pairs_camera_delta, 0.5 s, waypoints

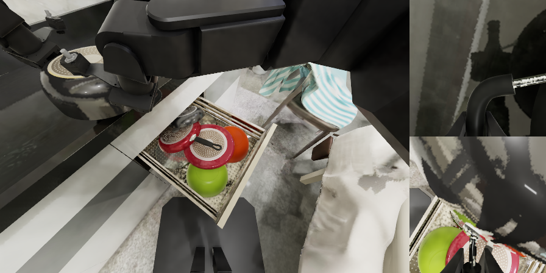R -159 -75 320, -36 29 88, 8 -94 34, 16. L -425 -188 396, -5 32 95, 93 36 -7, 15. Base. Camera 323, 0 -50 -87

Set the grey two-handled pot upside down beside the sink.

R: position x=+0 y=+0 z=+0 rotation rx=-0.1 ry=+0.0 rz=-0.1 grip=-16 | L: grip=-15 | base forward=-6 left=+9 turn_left=+2.8
